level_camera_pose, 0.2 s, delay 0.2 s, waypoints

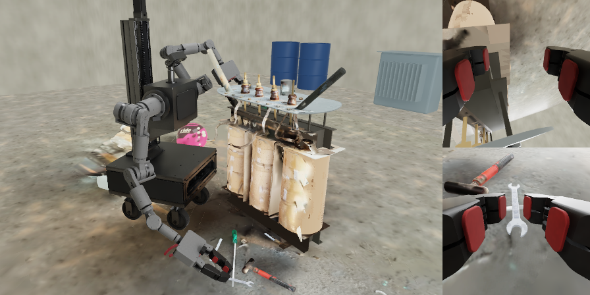R 34 1160 1341, 83 50 -25, -29 0 -96, 42. L 149 493 2289, 51 84 -19, 75 -33 56, 106. Camera 1199, 0 34 94, 100 0 0
R508790585583550475471500404042 L537623822551584481575467556106

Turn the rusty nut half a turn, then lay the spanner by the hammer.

R509790585583550476472500404038 L537623822551584481575467557106
